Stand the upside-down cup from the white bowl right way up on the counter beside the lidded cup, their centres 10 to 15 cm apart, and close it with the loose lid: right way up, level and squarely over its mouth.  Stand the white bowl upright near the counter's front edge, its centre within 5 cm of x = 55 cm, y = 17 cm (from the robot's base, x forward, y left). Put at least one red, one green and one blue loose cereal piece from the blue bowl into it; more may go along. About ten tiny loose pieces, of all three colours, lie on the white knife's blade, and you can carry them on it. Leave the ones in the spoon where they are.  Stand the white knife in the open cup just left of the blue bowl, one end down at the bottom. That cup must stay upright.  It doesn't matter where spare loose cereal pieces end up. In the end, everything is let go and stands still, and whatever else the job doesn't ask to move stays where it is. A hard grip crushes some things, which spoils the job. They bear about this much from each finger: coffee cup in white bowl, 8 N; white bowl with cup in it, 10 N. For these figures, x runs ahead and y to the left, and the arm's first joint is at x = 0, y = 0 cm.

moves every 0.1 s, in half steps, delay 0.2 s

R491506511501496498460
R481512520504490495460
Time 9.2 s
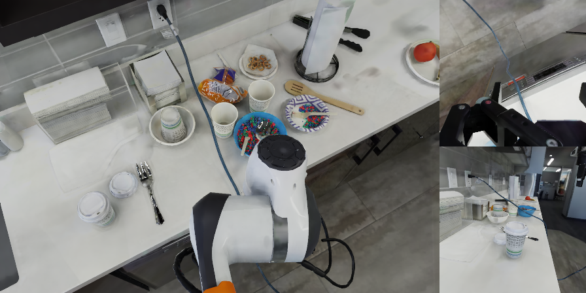C563 R523698296498600493400498497088e526611182

R463522542506482492460
R449530559509474489460
R447534565510472488460
R446536569511470486469
R446534575511468486479
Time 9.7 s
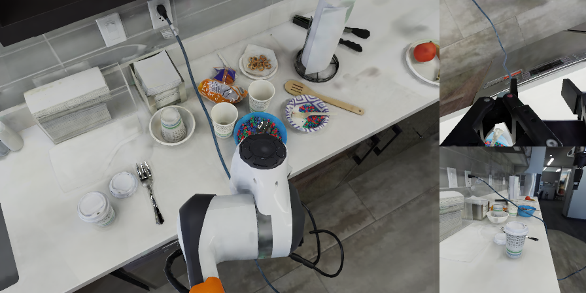C563 R517701301501600496401501489050e526610186

R444532578511466486489
R459520562509474489500
R458520564509474489500
R456522570510472488500
R446526578511468486500
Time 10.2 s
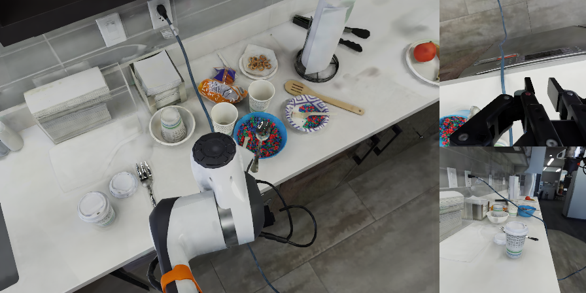C563 R507707311508600503404509472023e525608196

R456520562509476489500
R452524564509476489500
R450524570509474489500
R444526578510470488500
R453522563508476491500
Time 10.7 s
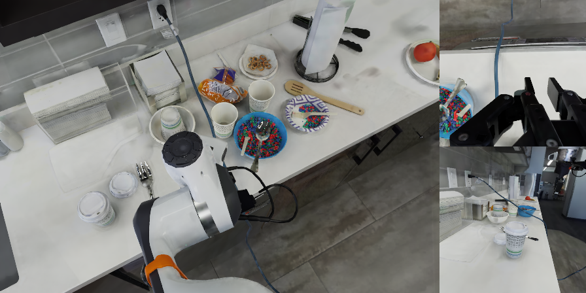C563 R499712321514598511411517459023e523607206

R451524566509476489500
R447526570512474489500
R438528578513472487500
R449522562509480492500
R447524565509480492500
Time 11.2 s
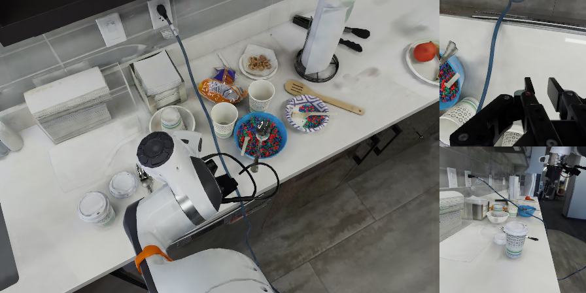C563 R491717330518597518419524446023e521608215

R444526571510478490500
R437528580513474490500
R447524565509480492500
R444526565509478492500
R441526571512476492500
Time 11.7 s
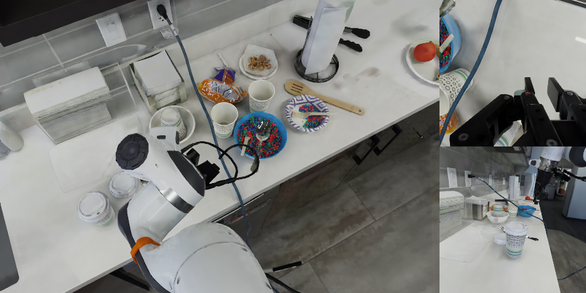C563 R481723341521594527432534435024e518610228

R435528579513474490500
R447524565511480493500
R442526567511480493500
R440526573512478492500
R435528579513474490500
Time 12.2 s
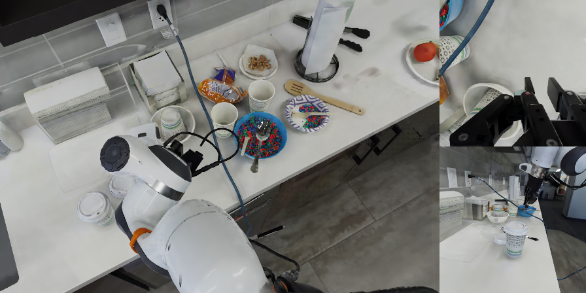C563 R471728350521591535445541427023e515615239

R447524565511480493500
R448524563509482495500
R455520561509482495500
R458516561509482495500
R463516555509484495500
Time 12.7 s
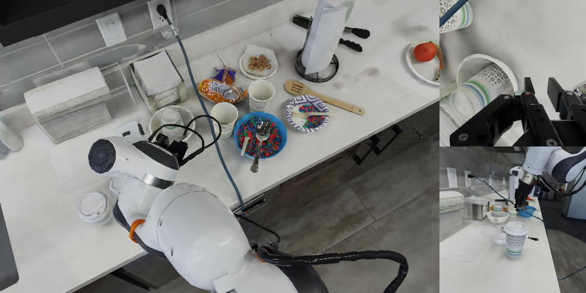C563 R462733359521588543458547423023e512620248

R468514549508486496500
R473510542508488496500
R477506538507490498500
R480504533507490498500
R482502532507492498500
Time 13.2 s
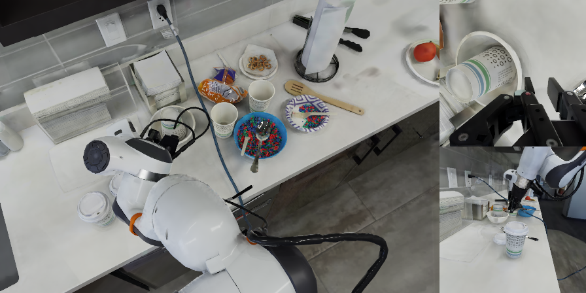C563 R457736365519586547466551421024e509624254

R483502530505492497500
R483502530505492497500
R486500527505492497500
R491500524505494497500
R493498521504494498500
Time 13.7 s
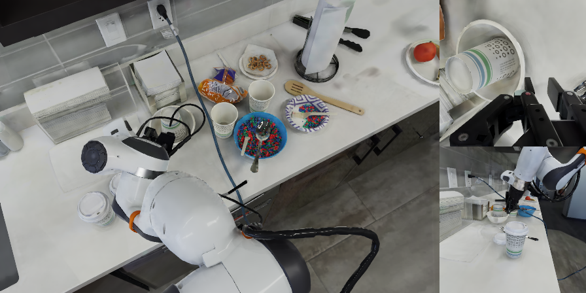C563 R454737368519585549469553421023e508626256

R496496517
R497494516
R497494516
R497496513
R498500509
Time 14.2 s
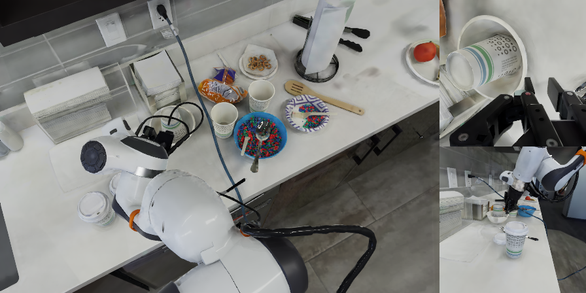C563 R453738369519584550471554421024e508627257

R497502503
hold
hold
hold
hold
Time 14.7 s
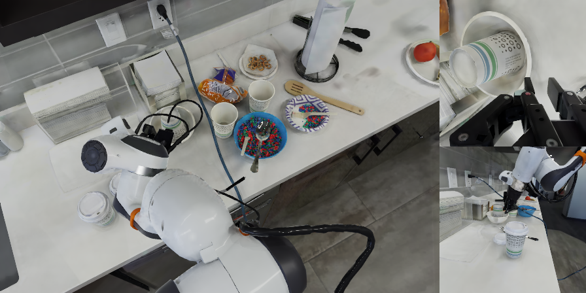C563 R453738371518584551472554421024e507628258

hold
R506514508
R510528516
R517554530
R519572539
R514566537
R509566539
R505562541
R500542531
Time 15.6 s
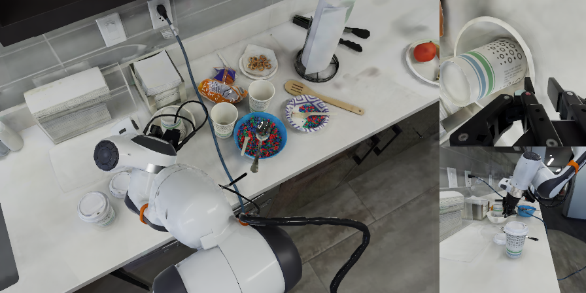C563 R457747375518584551474554420024e507633263

R500534526
R499530523503504503500
R499518520503504503500
R499508514503506503500
R498502509502506504488
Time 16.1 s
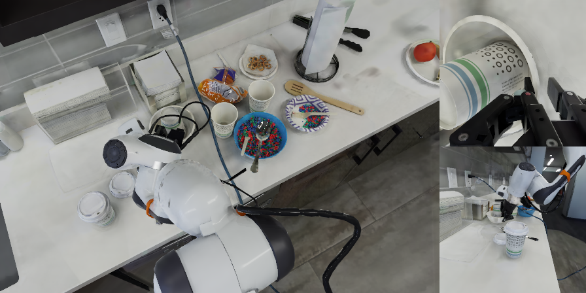C563 R458755380518584551474554420024e506639268

R498498506502504504488
R497498503500504503492
hold
hold
hold
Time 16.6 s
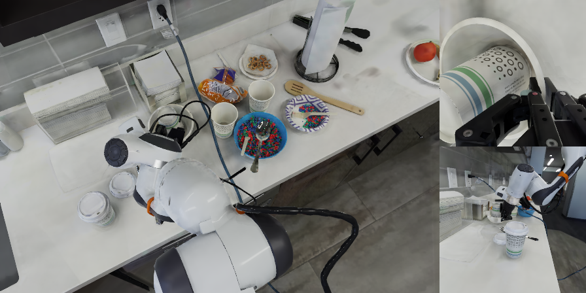C563 R458755382518584551474555420012e505640269

hold
hold
hold
hold
R499494492
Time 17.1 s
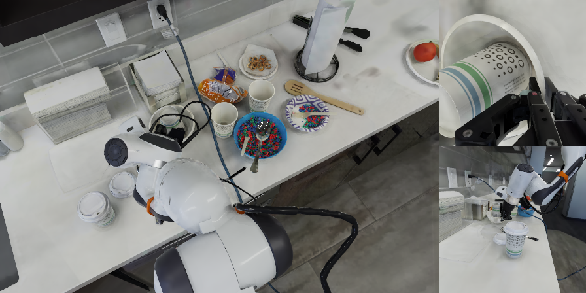C563 R458755382518584552472555421012e505640269

R500488487
R501472477
R501458467
R505452463
R510452459
R513464462
R518476466
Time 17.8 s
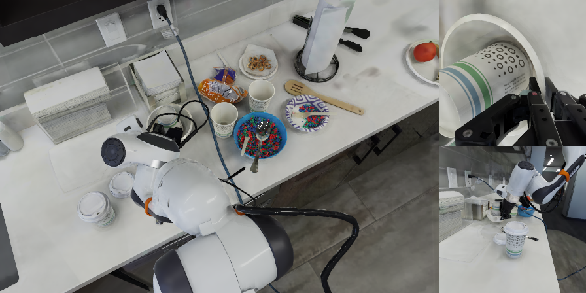C563 R456752381517584552472555421012e505639268

R517484470
R517488473
R518488476
R516488477
R514486480
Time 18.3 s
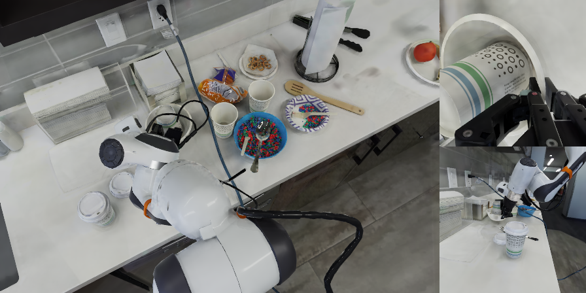C563 R456750380517584552472555421012e506636266

R510488485
R508494491
R504498495
hold
R499504504
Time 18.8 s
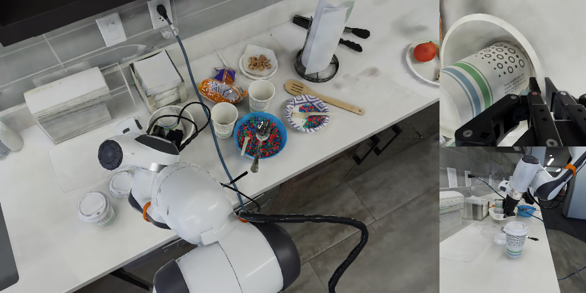C563 R458748376518584551471554421012e507634264

R498504506
R496504505
R495504506
R495504506
R495504506
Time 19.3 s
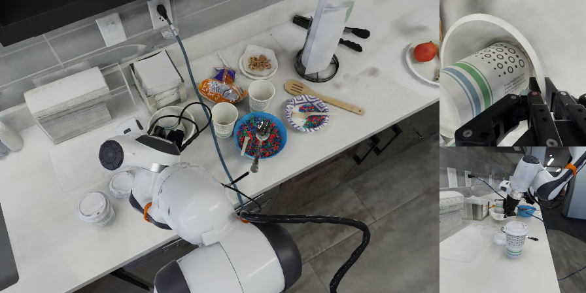C563 R459748376519584551472554421012e507633264

R496504505
R496504505
R502504494
R506504484
R518504456
R530502429
R530496429
R539486418
R545482410
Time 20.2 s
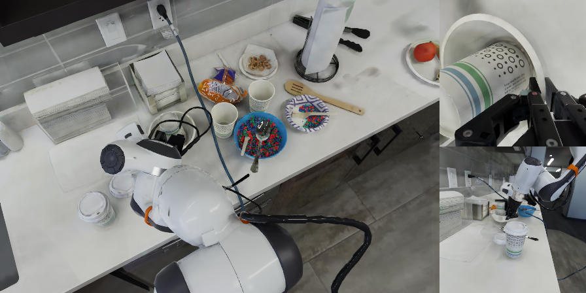C563 R459751373519585549472553420012e507633263

R547482412506500502500
R550482404
R551482400
R549482406505500504500
R550482401
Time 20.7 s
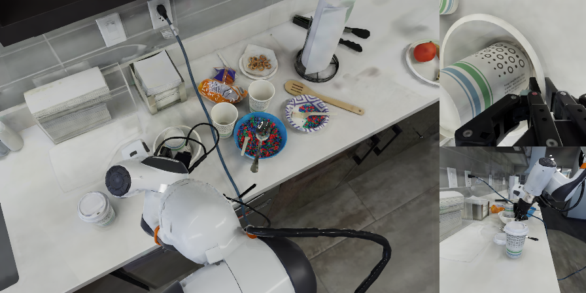C563 R464751360519585549473552419012e509626256

R551482400503502505500
R549482406505502504500
R545486410505502504500
R541488419505500504500
R536490428503500505500
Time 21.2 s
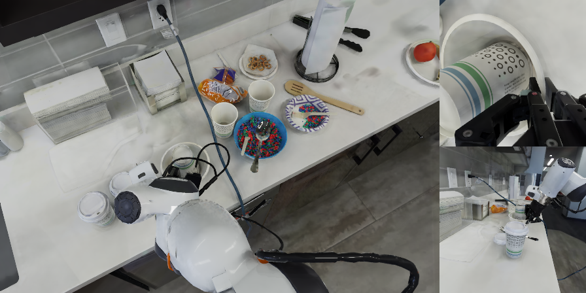C563 R472751343519586548472552419012e513618246

R530490442503500505500
R526494456506500505500
R520500467506500505500
R516502474506500505500
R513504477503500505500
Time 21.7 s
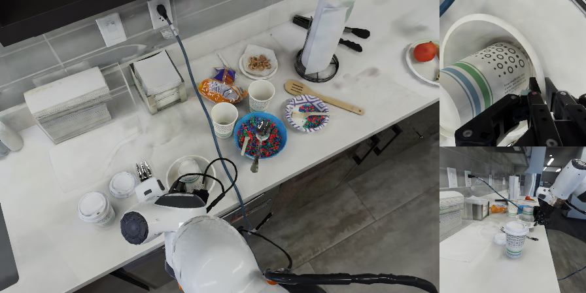C563 R476752333519586548472551419012e514615240

R511504480503500505500
R509504486503500505500
R506508489505500507500
R504506493505500507500
R504506493503500505500
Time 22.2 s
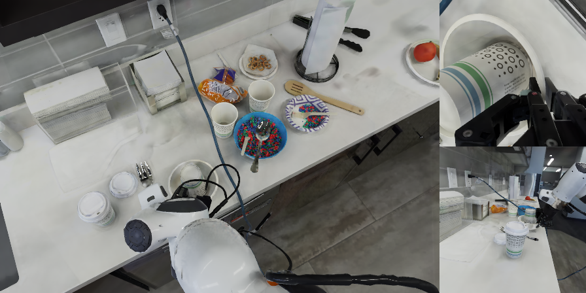C563 R478754330519586548473552419012e515615240

R502504494
R501502496
R501502496
R501502496
R501502496
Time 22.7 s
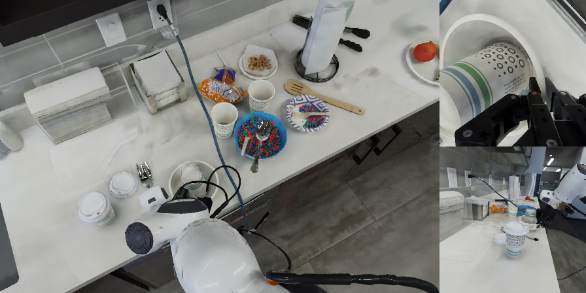C563 R478755329519585549472552419012e515615240

hold
hold
R497498497
hold
hold
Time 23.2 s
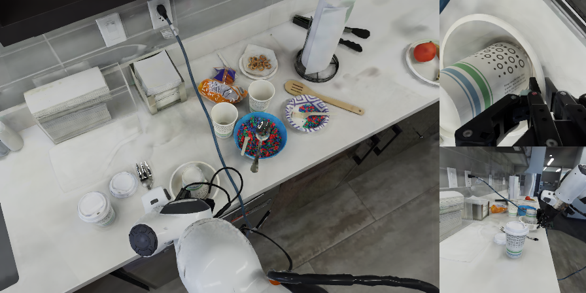C563 R478756329517585549471552420012e515615240

hold
R503496500
R504496501
R503496500500500500514
R503496500500500500514
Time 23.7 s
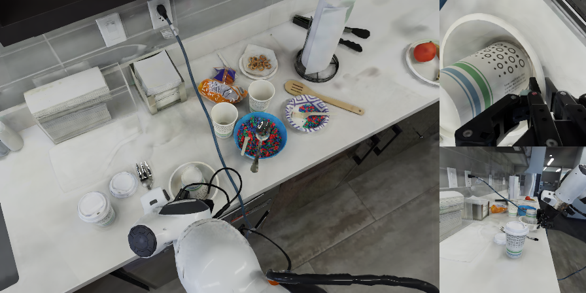C563 R478756329517585549471552420012e515615240

R502496501500500500510
hold
hold
hold
hold
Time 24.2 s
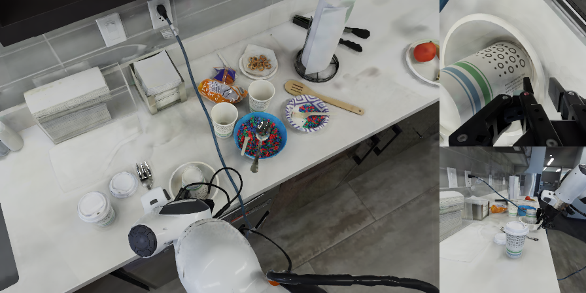C563 R478755329517585549471552420026e515615240

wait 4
R499494494
R498486490
R495468481501498496500
R492452472502496491500
R489442470505488481500
R491438470509482471500
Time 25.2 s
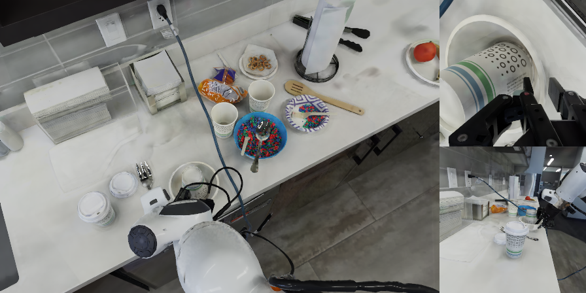C563 R478753328517585550472552420026e515614237

R496446476512476461540
R502456481513474456540
R505470491515472453540
R507480501515470453540
R508486509517470452540
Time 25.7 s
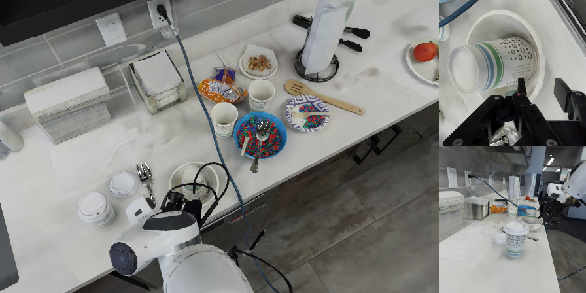C563 R477745324523580555490559420038e516611228

R507488514515468453531
R503490515517468454522
R500492516517468454512
R497496516515468453500
R494498516515468453500
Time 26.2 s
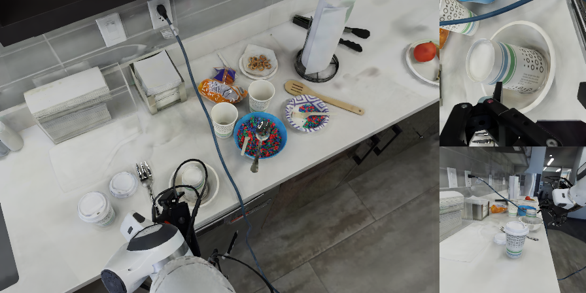C563 R480741324533565569526564427086e514611227

R493498515515466453500
R492498516517466454500
R490496515517466454500
R490496515517466454500
R487496515517466454500
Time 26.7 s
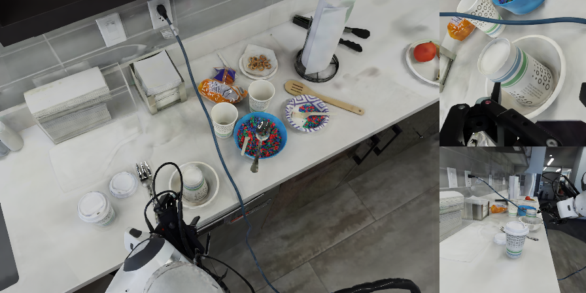C563 R482740326534549580557557441088e512612229

R486496514516466456500
R486496514516466456500
R483496514516466456500
R484496513517466457500
R484496513517466457500
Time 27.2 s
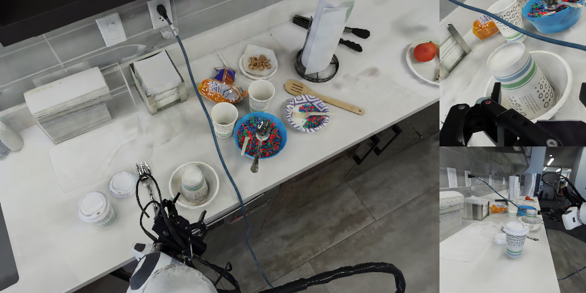C563 R484738328529533590582541459088e509613231

R484498513517464457500
R486498514517464457500
R486498514516466459500
R484498513515468460500
R481500510513474469500
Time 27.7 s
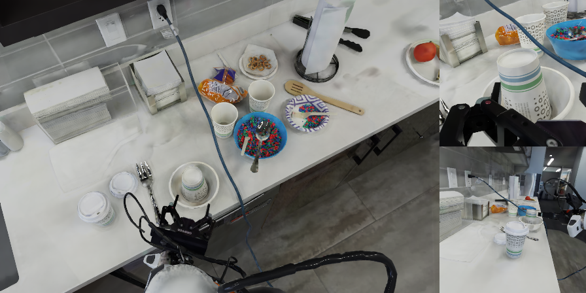C563 R485737329517518597596517480088e508614235

R480500509511478478500
R479502506509484486500
R479502506505488494500
R479502506504492498500
R478502508504494501500
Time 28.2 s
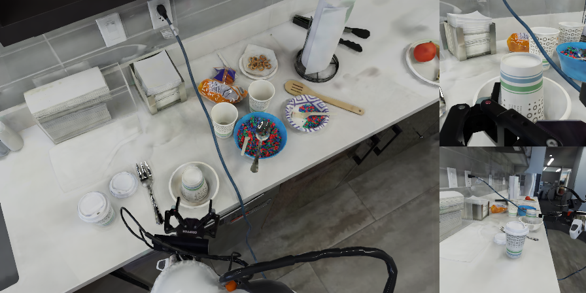C563 R486737330508511599600500492088e508616237

R478500508504494501500
R478500508504494501500
R482504506
R486504507
R492506506
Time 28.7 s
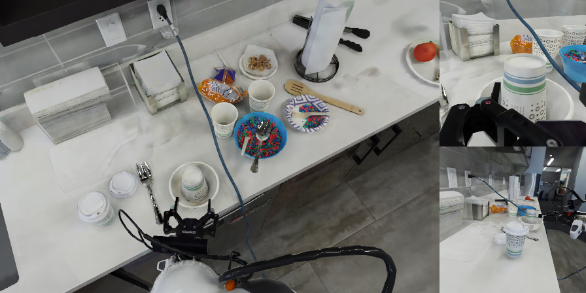C563 R484736330505510599600499495088e507616238

R495504506
hold
hold
hold
hold
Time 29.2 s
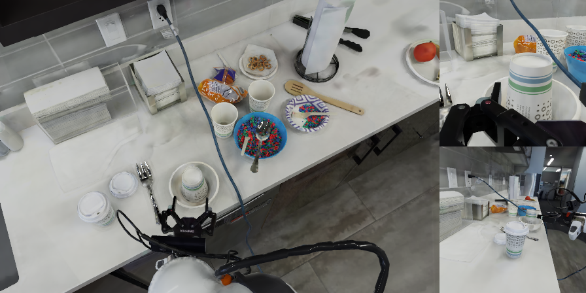C563 R483737331504509599600499496088e506617239

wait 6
R501502511
R501504527
R501510552
R501516568
R500524570
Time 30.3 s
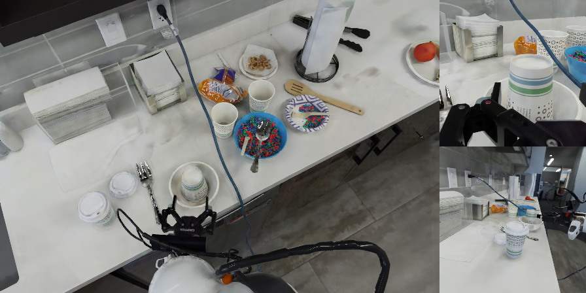C563 R483737333504508600600500496088e506617240

R502528567
R503528559493502499500
R504524552493502499500
R504520545493502499500
R504518537494502498500
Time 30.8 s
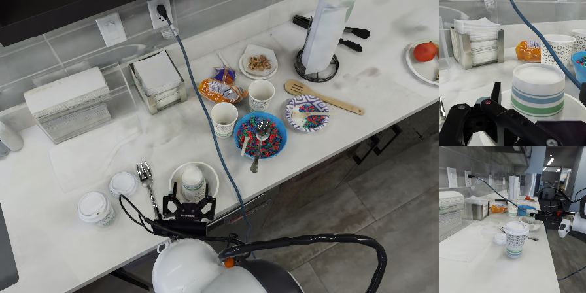C563 R482737343504507600600501496088e506620245

R503518528494500498500
R502518525494500498500
R504516527494500498500
R506516528494502498500
R506514528494502498500
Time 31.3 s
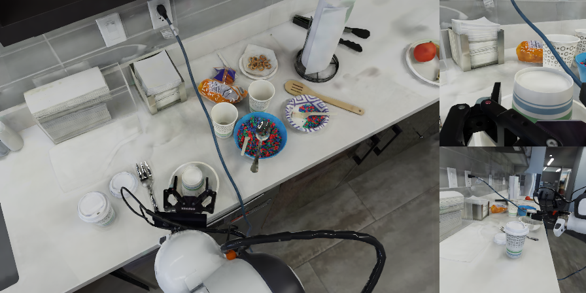C563 R482738347504506600600501496088e505621248

R505516522494502498500
R504516517493500496500
R503516513493500496480
R504514511493500496480
R504512511494502498484
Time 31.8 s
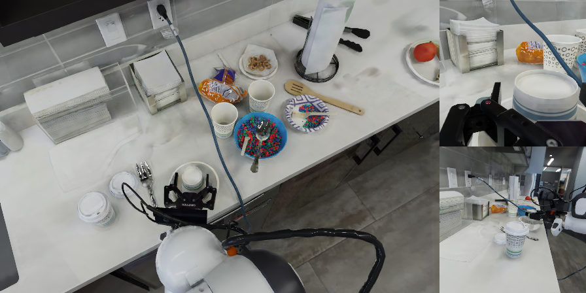C563 R483738350504506600600502496086e505622249

R505512509494502498494
R504510508
R501508506
R497504500
R496502499
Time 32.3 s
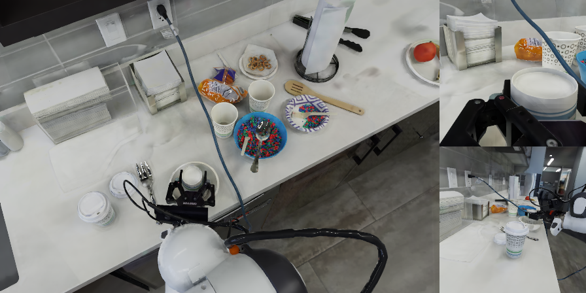C563 R484740351505509600600501495068e506622250

R495500496
hold
hold
hold
hold
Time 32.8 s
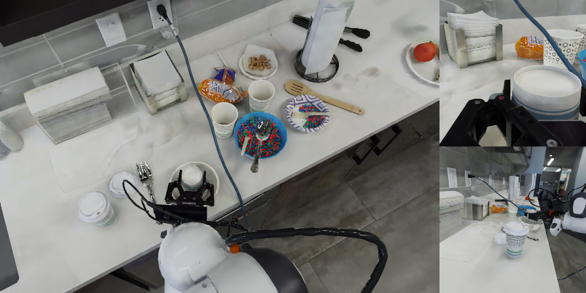C563 R483740351504509599600500495068e506623250

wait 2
R503502500
R503504500
R501512498
R501518498
R500516500
R500516503
R500516503
R500516503
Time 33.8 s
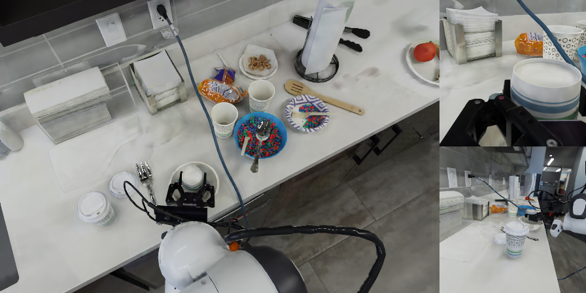C563 R483742351505510599600500495068e506623251

R499518502
R499520502
R500520500
R500518500
R500518500
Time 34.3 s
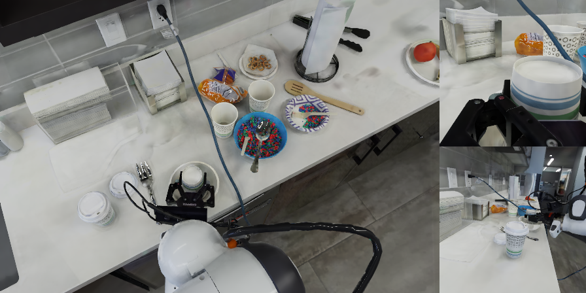C563 R483743351505509599600499495068e505624252

R498518499
R498518499
R498518499
R500516497
R500516497
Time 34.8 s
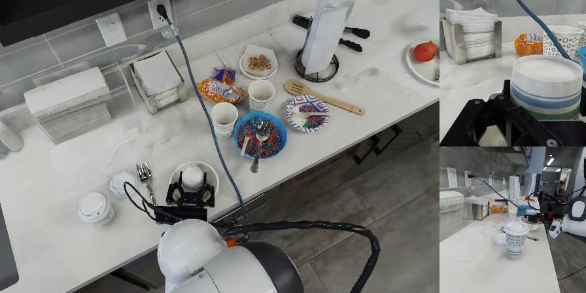C563 R483743351505508600600500495068e505625253

R500516497
R500514497
R500514497
R500514497
R500514497
R500514497
R500514497
R500514497
R500514497
R500514497
R500514497
R500502497
R500490497
R500458497
R500426497
R500396497
R504368495
R510374490
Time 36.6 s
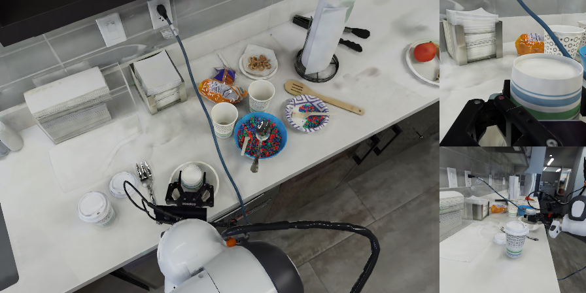C563 R482742352505509599600501495068e506624252

R514392483
R517424480
R518450478
R517466480
R516472484
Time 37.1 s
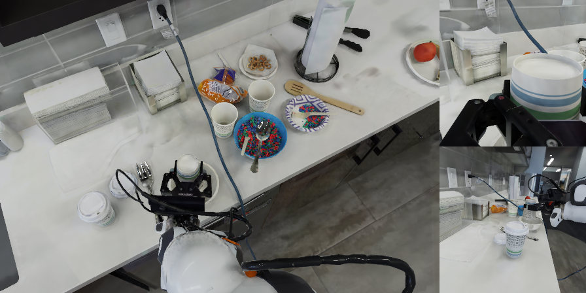C563 R481728354503509600600502497068e510617242

R514474486
R513472487
R512472489
R508474491
R505482494
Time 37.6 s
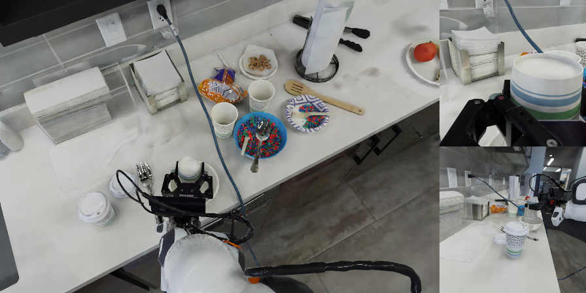C563 R482726352504510599600501496068e511615239

R503492497
hold
R497504503
R496506505
R496506505
